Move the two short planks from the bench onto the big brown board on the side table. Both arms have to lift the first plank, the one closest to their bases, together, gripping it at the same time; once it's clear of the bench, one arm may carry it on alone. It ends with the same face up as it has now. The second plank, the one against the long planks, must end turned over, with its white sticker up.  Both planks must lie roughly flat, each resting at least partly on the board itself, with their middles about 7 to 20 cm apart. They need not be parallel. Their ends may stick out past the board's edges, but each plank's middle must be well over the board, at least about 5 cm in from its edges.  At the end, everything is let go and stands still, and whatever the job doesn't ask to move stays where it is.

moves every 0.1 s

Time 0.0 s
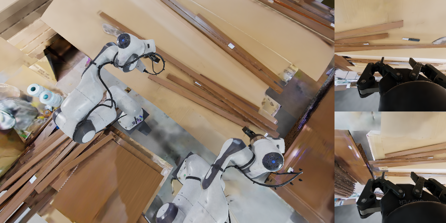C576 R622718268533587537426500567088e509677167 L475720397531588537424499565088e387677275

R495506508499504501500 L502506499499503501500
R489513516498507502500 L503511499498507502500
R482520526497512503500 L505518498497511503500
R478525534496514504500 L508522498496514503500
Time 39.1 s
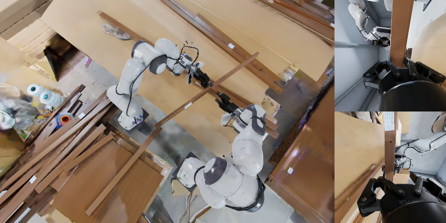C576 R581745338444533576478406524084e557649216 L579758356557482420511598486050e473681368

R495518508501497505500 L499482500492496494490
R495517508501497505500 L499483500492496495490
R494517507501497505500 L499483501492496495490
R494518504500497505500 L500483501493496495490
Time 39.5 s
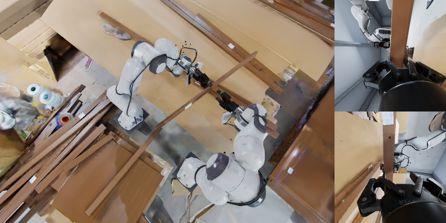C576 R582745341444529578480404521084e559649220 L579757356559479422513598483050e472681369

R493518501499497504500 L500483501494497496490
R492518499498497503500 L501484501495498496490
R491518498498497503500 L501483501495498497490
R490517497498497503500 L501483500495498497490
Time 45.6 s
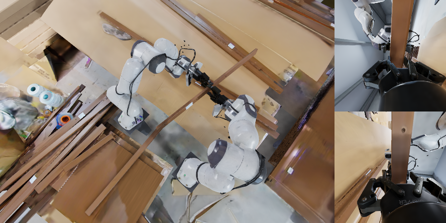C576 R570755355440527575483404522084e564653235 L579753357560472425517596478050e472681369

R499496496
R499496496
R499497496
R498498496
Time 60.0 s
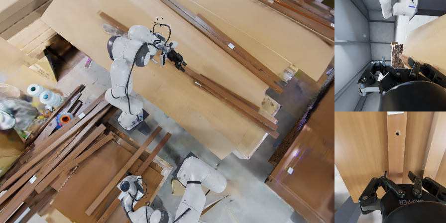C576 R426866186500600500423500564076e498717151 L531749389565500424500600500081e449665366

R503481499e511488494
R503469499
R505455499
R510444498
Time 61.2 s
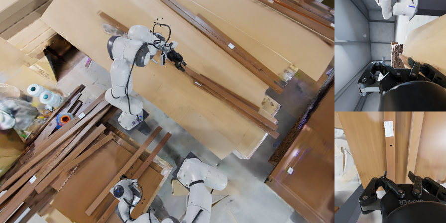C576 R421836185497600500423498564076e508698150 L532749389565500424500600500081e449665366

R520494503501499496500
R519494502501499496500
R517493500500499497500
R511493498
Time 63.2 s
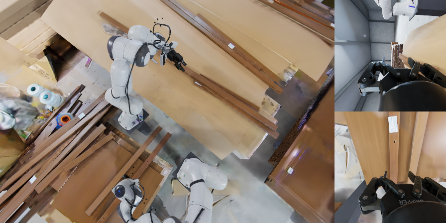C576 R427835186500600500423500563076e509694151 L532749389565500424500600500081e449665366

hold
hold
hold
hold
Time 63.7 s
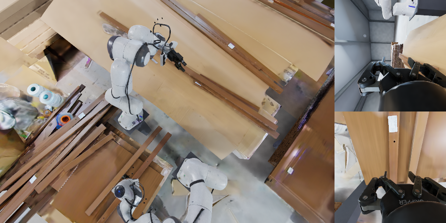C576 R426835186500600500422500563076e509695151 L532749389565500424500600500081e449665366

done
